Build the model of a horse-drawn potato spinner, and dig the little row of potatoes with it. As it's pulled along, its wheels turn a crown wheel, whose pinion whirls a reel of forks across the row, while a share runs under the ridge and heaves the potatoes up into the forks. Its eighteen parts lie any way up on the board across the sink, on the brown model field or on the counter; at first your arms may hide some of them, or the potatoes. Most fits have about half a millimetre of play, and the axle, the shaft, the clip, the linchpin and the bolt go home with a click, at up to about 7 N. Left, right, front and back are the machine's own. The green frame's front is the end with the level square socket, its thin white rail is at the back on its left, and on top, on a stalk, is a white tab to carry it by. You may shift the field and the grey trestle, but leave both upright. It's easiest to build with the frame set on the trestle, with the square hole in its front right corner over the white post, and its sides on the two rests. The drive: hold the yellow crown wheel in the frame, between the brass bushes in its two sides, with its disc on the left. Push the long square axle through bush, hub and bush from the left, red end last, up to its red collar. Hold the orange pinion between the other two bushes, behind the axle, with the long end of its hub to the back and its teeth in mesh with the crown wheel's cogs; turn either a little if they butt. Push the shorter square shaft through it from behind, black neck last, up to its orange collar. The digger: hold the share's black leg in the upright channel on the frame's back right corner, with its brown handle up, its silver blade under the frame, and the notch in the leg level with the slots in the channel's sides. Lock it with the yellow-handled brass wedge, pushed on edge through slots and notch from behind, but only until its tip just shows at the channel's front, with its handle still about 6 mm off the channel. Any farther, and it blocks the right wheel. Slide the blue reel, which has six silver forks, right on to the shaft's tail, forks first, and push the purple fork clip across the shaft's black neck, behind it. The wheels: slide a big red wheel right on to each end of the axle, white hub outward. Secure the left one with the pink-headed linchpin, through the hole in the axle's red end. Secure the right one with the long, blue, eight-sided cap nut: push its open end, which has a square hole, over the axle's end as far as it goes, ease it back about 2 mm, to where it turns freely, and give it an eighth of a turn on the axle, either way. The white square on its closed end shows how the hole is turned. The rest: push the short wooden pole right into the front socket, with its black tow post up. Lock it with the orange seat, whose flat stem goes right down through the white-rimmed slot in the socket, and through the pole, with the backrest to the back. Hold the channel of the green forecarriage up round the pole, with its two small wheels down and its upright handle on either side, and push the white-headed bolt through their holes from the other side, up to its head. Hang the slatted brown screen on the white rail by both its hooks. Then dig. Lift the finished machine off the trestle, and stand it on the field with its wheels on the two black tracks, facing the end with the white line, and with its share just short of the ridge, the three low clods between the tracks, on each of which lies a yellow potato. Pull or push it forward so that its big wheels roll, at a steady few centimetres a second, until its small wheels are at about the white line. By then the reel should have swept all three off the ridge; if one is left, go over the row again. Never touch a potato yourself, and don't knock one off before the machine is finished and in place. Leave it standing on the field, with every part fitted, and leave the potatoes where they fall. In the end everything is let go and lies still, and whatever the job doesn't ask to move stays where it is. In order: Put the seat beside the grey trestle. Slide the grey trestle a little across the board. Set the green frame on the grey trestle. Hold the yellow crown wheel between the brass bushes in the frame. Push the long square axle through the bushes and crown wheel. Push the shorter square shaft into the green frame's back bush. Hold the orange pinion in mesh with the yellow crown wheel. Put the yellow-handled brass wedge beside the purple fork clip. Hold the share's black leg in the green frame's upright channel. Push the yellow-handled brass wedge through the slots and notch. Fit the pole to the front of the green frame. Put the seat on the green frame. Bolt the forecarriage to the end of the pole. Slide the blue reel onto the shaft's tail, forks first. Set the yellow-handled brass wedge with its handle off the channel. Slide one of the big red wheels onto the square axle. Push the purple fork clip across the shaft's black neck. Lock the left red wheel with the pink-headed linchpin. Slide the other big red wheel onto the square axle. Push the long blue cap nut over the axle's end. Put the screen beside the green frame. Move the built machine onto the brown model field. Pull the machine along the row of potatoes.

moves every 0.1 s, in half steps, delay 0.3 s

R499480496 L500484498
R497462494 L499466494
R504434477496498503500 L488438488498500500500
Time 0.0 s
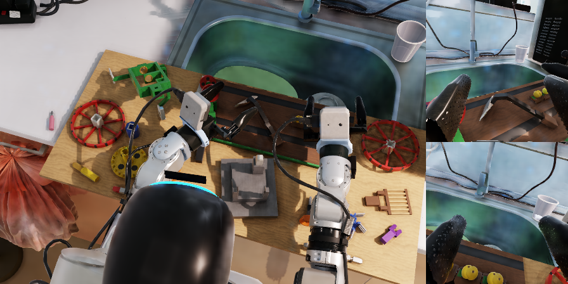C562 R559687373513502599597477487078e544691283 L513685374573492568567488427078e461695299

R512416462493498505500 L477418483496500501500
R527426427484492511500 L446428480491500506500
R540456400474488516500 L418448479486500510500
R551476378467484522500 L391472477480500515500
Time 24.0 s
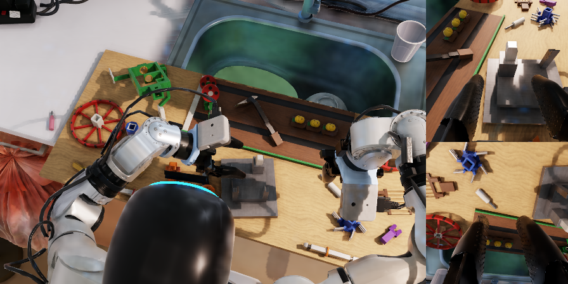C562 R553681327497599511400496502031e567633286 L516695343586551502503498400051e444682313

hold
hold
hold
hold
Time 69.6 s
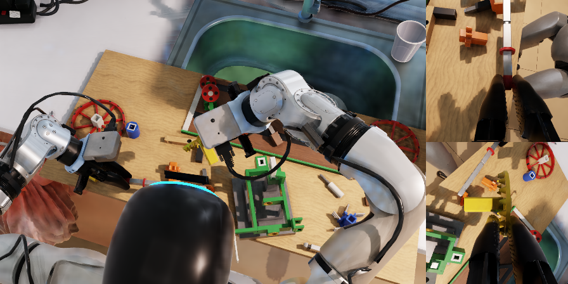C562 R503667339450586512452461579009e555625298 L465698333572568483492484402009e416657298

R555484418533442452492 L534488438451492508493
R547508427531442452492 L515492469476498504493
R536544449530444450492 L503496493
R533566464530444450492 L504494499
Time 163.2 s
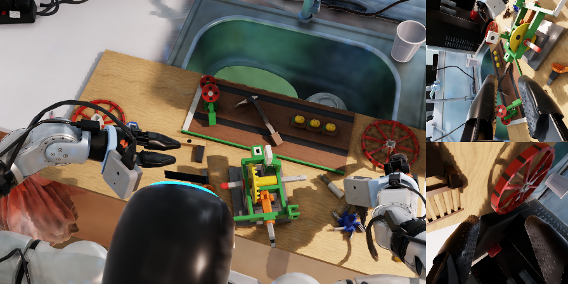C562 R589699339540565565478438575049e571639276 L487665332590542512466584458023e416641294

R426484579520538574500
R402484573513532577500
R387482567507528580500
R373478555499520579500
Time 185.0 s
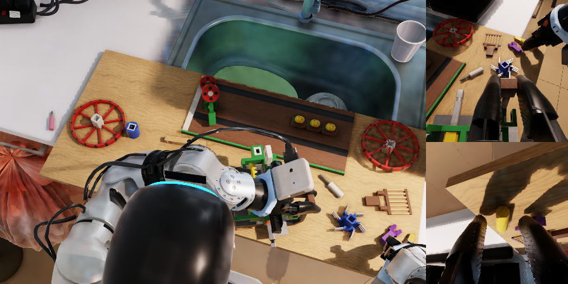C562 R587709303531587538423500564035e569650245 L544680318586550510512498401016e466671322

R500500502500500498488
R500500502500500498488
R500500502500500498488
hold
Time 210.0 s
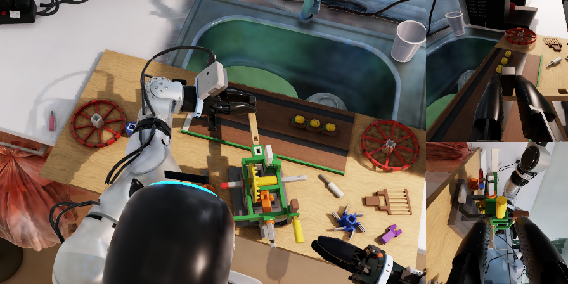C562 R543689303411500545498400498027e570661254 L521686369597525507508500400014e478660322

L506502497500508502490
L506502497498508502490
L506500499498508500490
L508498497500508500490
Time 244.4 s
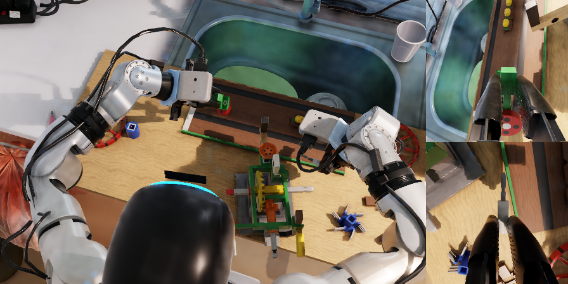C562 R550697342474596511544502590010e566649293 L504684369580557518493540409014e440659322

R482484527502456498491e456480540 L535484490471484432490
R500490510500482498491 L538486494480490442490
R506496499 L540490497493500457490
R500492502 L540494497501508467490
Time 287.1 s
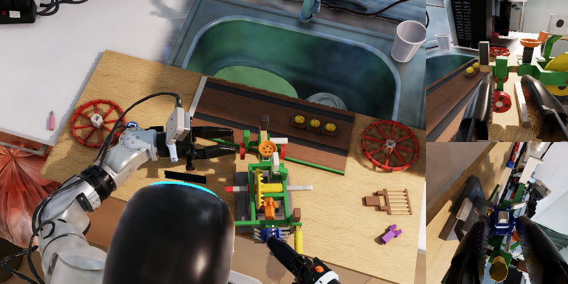C562 R526693304438527573459409500029e546675230 L511689351600495505504495400028e439682311

hold
hold
hold
R505498493
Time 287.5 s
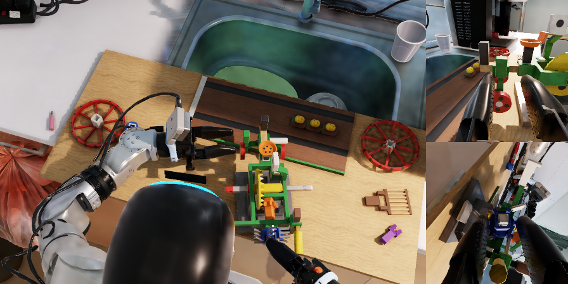C562 R525693304437528573460409500030e546675230 L511689351600495505504495400028e439682311

R508498487
R518492473
R525492466500500502500
R533490466500500514500
R536490472502502526500
R541492479503502542500
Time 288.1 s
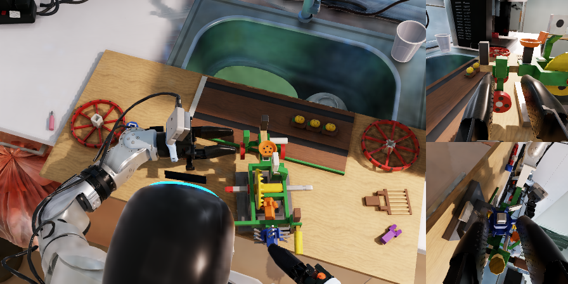C562 R527692300436527572460408500030e545673229 L511689351600495505504495400028e439682311

R544494487502504552500
R543496491503504556500
R539498490501502557500
R525500492500502535500e526490512
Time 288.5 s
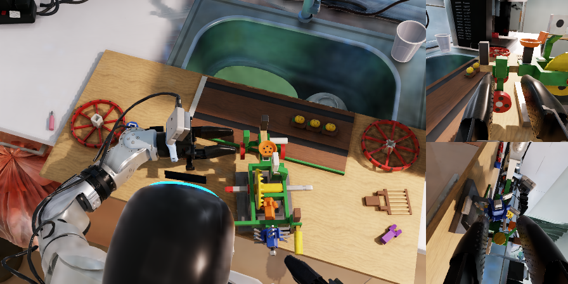C562 R532690296433513573478402498030e546672228 L511689351600495505504495400028e439682311

R513504496498500514500e519486503
R506500499
R505496503
R504500501
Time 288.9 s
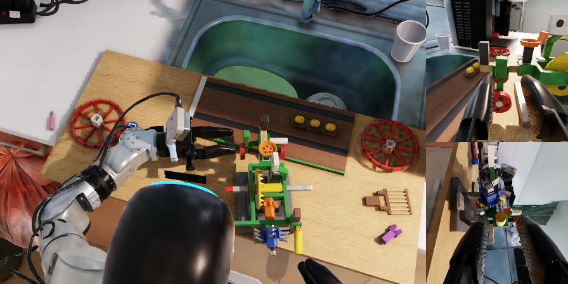C562 R537690295432495574505400497030e550674232 L511689351600495505504495400028e439682311

R504500501
hold
hold
hold
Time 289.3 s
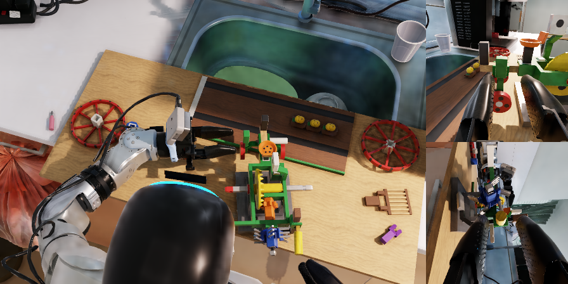C562 R538690294433493574506400497030e551673232 L511689351600495505504495400028e439682311

hold
R499500508501500496500
R497498517503500491500
R494496523502500488500
R492494524504500489500
R492494524505500491500
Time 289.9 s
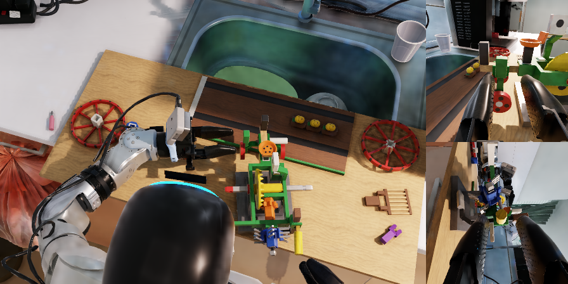C562 R538690295433494574505400496030e551673232 L511689351600495505504495400028e439682311

R493496517503502493500e507496503
R490496514e504494499
R488496512
R488496514
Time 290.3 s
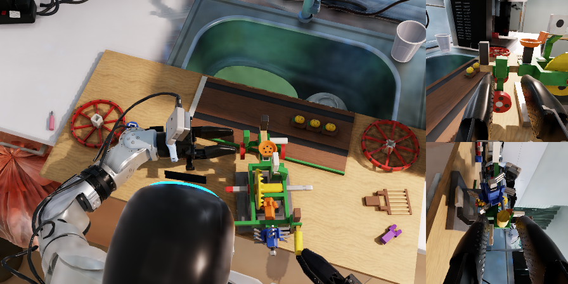C562 R537690299432498573498400495030e552674233 L511689351600495505504495400028e439682311

R486496514
R489496510
R493496505502500502469
R496496503502500502469
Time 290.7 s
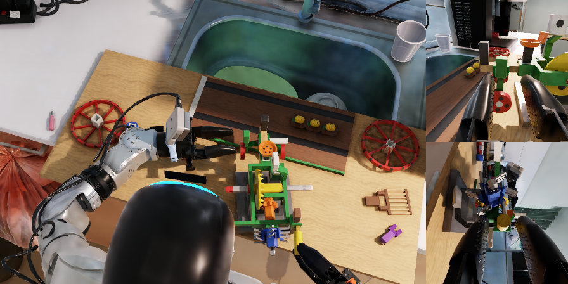C562 R535690301432499573496400495030e552673233 L511689351600495505504495400028e439682311

R498496500502500502484
R498496500502500502488
R498496500502500502488
R498498500500500502488
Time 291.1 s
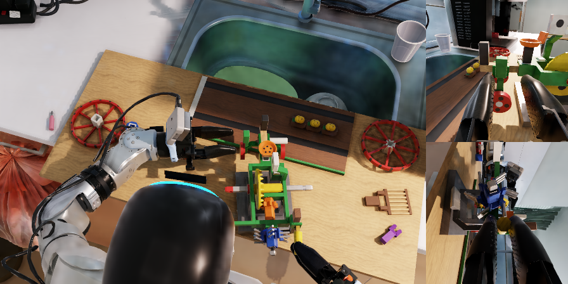C562 R534690302432499573496400495013e552674234 L511689351600495505504495400028e439682311

hold
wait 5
R501498504
R501498506
R503498506
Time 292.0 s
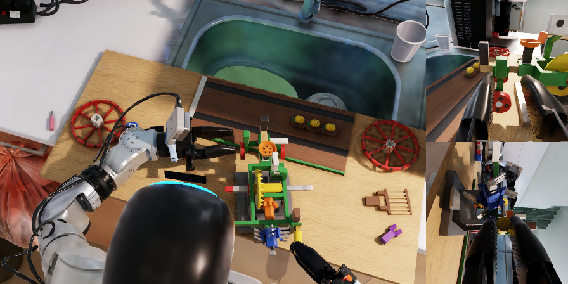C562 R534690302432498574497400495013e552674234 L511689351600495505504495400028e439682311

R503498508502500498490
R503498508
R505500505
R505500503
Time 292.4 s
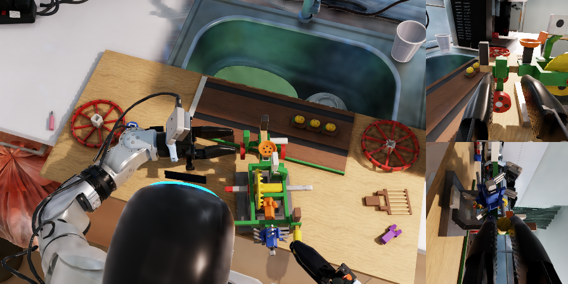C562 R534690303432498573498400495013e552674234 L511689351600495505504495400028e439682311

R505500503
R503500504
R503500504
R503500504
R503500504
R505498505
R505498507
R505498507
R505498507
R505498507
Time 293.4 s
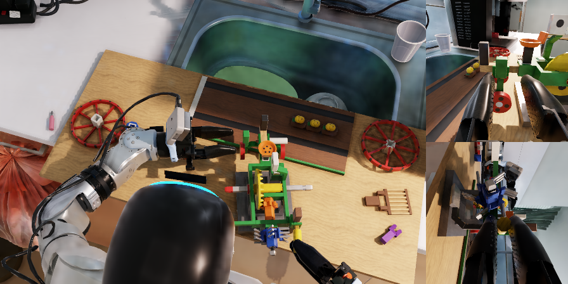C562 R534690303432498573497400495012e552674234 L511689351600495505504495400028e439682311

R505498505
R503498506
R503498506
R503498506
R505498505
R505498503
R504498501500500500490
R504498501
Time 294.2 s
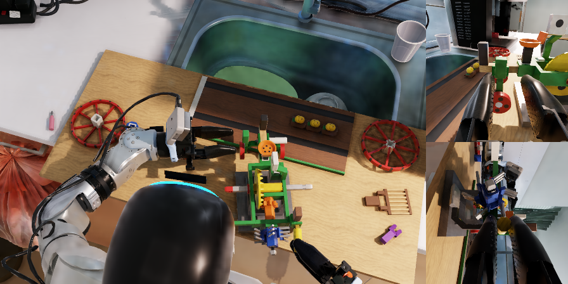C562 R534689303431498573498400496013e553674235 L511689351600495505504495400028e439682311

R504498501
R505498505
R505498507
R505498507
R503498506
R503498506
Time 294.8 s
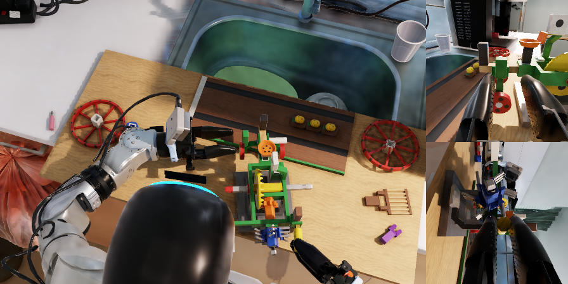C562 R534689303431499572498400496013e553674235 L511689351600495505504495400028e439682311

R503498506
R503498506
R505498505
R505498505
R505498505
R503498506
R503498506
R503498506
R503498506
R503498506
R503498506
R505498505
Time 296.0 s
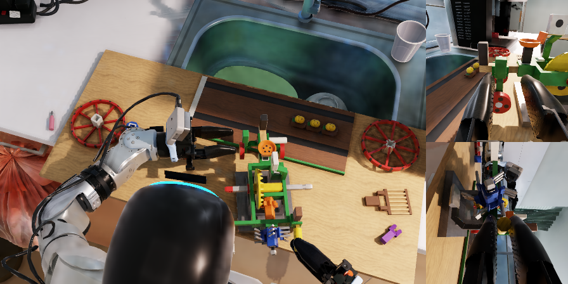C562 R534689304431499572498400496013e554674235 L511689351600495505504495400028e439682311

R505498505
R505498505
R503498506
R503498504
R500500500500500500490
R500500500500500500516
R500500502500500500516
R500500500500500500511
hold
R499502496
R499502496
hold
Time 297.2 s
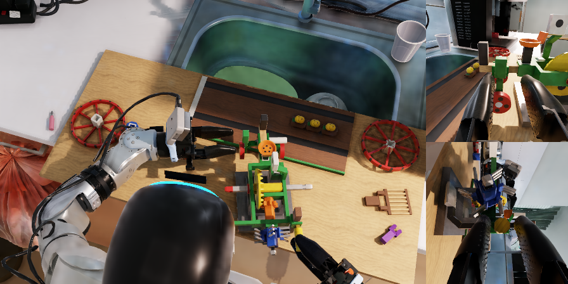C562 R535689304432498573498400495027e554674235 L511689351600495505504495400028e439682311

R507502491
R514502484
R531504477492502501500
R540504473486502502500
R545500493469508511500
R545498513453512520500
R545488537442518530500
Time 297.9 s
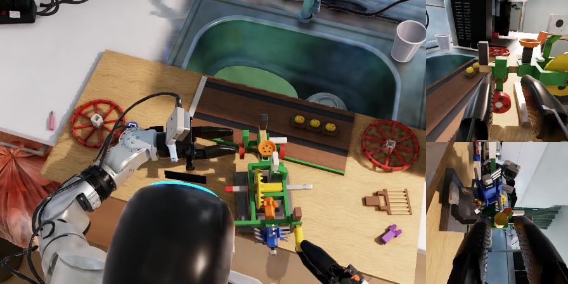C562 R537689301431498573500400498027e555672235 L511689351600495505504495400028e439682311

R543488552434522533500
R553492578440530530523
R563496597446536527523
R575500613453542522512
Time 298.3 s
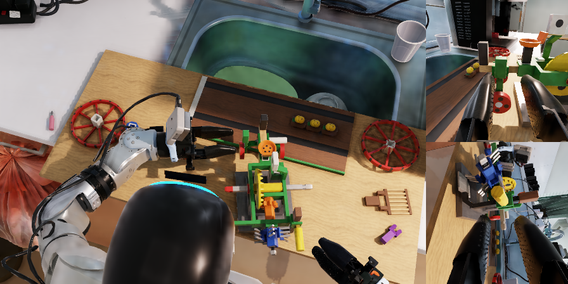C562 R544689303434515573509404528027e563661239 L511689351600495505504495400028e439682311

R584504620457546519500
R583510610457550519500
R578522595451550520500
R564530569447554523500
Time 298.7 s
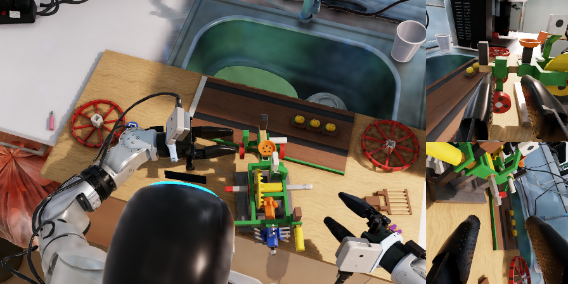C562 R553687320443530576528420553049e571647253 L511689351600495505504495400028e439682311

R551526554448558527500
R541526540448562529500
R536520537450564528500
R533522531450564526500
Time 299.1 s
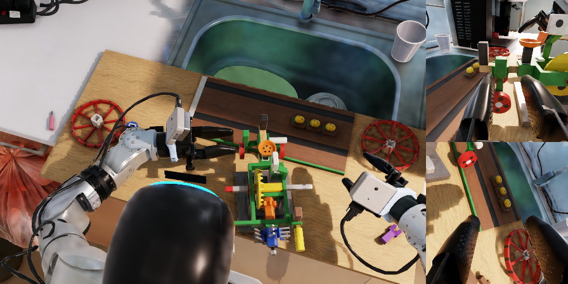C562 R564689337462546581554440559049e573648261 L511689351600495505504495400028e439682311

R533524529450564526500
R536526524448564527500
R542524521446564527500
R543524517447562525500
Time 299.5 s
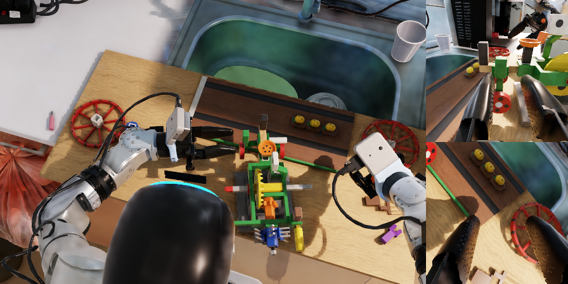C562 R568692344481563575583469547049e573649267 L511689351600495505504495400028e439682311

R541522516451562522500
R535516502467542511500
R528506495484522503500
R520494497497508496500
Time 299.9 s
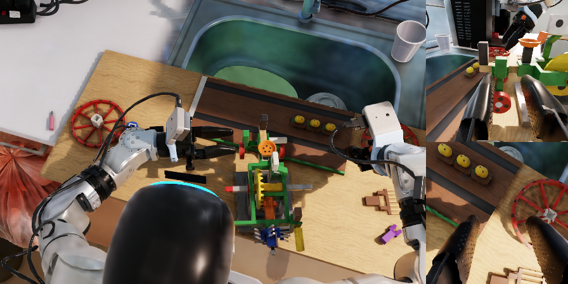C562 R571696350491581557598497520049e571654282 L511689351600495505504495400028e439682311

R509486507
R506482511
R506482511506500497500
R504486510
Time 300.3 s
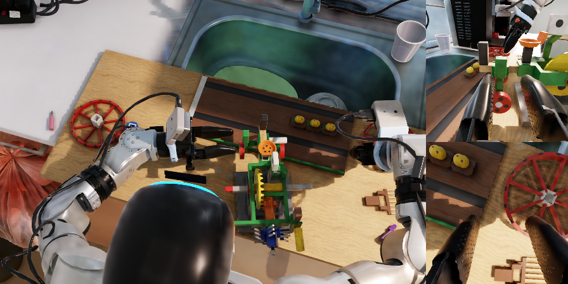C562 R574699349495588548600502506049e568654289 L511689351600495505504495400028e439682311

R501492506
R501492506
R499494504
R498496502
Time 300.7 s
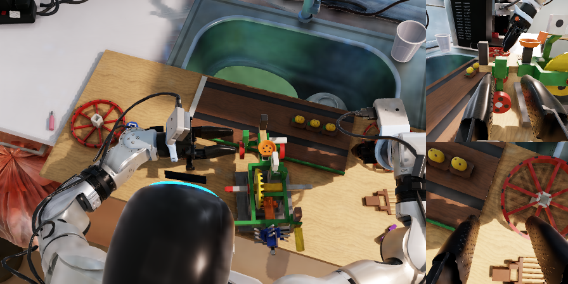C562 R575698350496587548600501506049e568653289 L511689351600495505504495400028e439682311

hold
hold
hold
hold
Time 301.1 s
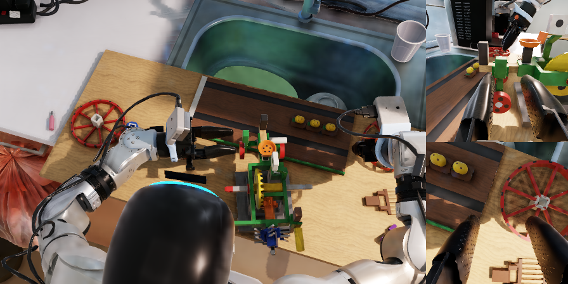C562 R575697350496587549600501506049e568653289 L511689351600495505504495400028e439682311

R500506502500500500468
R503510506500500500467
R502520512500500500481
R505530515
R503528518
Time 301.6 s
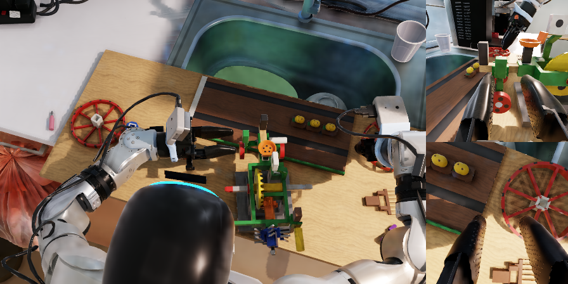C562 R575697351496587550600501507028e568654289 L511689351600495505504495400028e439682311

R505524515
R504520512
R503514508
R503512508
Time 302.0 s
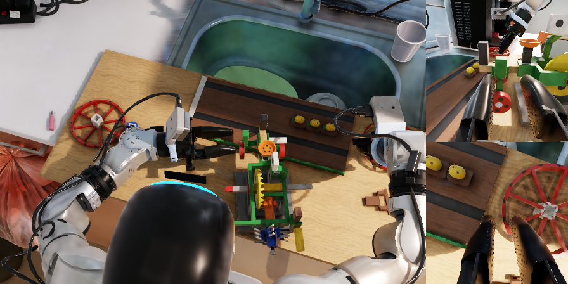C562 R575702354496587550600501506018e566655292 L511689351600495505504495400028e439682311

R501514508
R500516510
R501514508
R501510506
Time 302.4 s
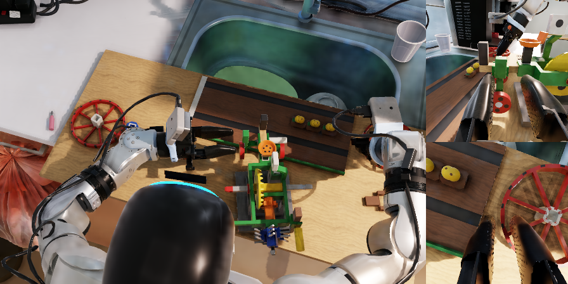C562 R575704355496587550600501506018e565657293 L511689351600495505504495400028e439682311

R502504502498500498482
R500502502498500498482
R500502500498500498495
hold
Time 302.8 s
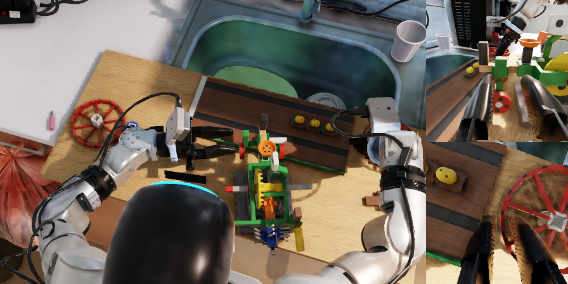C562 R575706356496587550600501506011e564658295 L511689351600495505504495400028e439682311

hold
hold
hold
hold
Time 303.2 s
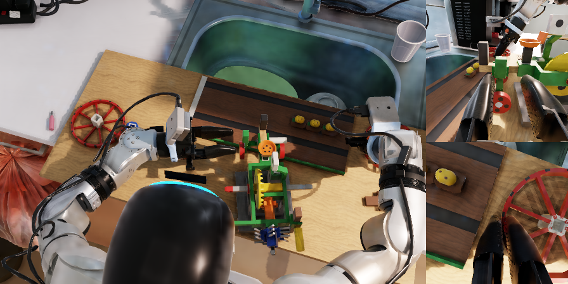C562 R575707357496587550600501505004e564657295 L511689351600495505504495400028e439682311

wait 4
R498488500 L490486500508494497500
R500474500 L480474501515486491500
R494444501503498504497 L458442505532474483512
R492422499503496506497 L444414505546464474512
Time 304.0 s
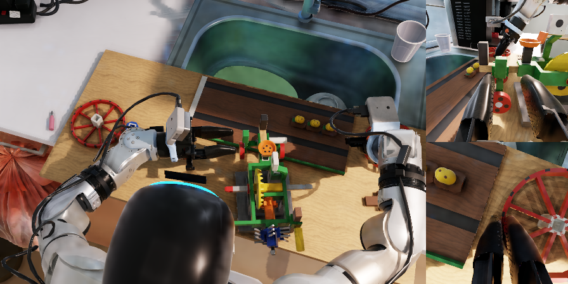C562 R575707357497587549600501506004e564657296 L511689351600495505504495400028e439682311

R466402493505488517497 L436398504554460471506
R444394491505482528497 L438394504554460469500
R423388486506476538497 L460428503537474480500
R410386484507472543497 L482464499519488491500
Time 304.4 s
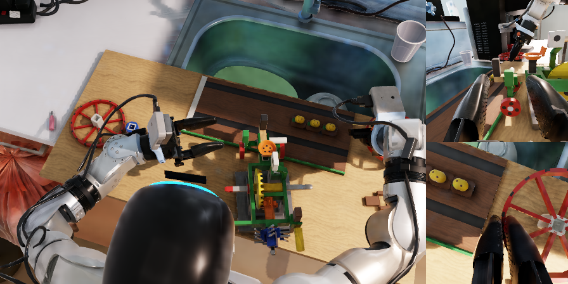C562 R574699357495587549600502507004e564653296 L504683352597487518519508402039e433682306

R403394479506468550497 L496488499506498497500
R395398479506466552497
R385412476507462558497
R376420476508460563497
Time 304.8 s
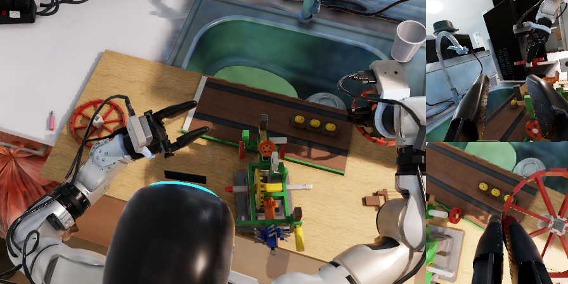C562 R560675355468580551595523523004e565643295 L497669353590468529538526411039e429682302

R366424475511456569497
R360428474512454573497e496518511
R360450472514454575497e498544512
R356470475517452576497
